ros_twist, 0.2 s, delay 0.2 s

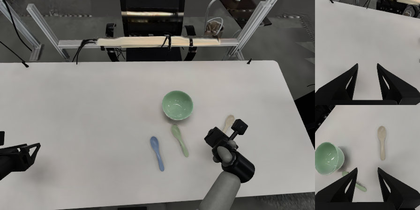R 551 -405 115, 53 -15 -83, -60 -76 -25, 53. L 517 299 165, 67 -12 -73, 1 -99 17, 49. Base. Camera 416 -132 772, 39 -5 -92, -3 -100 4

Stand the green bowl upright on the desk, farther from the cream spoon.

right_twist: {linear: {x: 0.000, y: 0.000, z: 0.000}, angular: {x: 0.00, y: 0.00, z: 0.00}}
right_gripper: {position: 0.053}
left_twist: {linear: {x: 0.000, y: 0.000, z: 0.000}, angular: {x: 0.00, y: 0.00, z: 0.00}}
left_gripper: {position: 0.049}
cmd_vel: {linear: {x: 0.042, y: 0.026}, angular: {z: 0.00}}
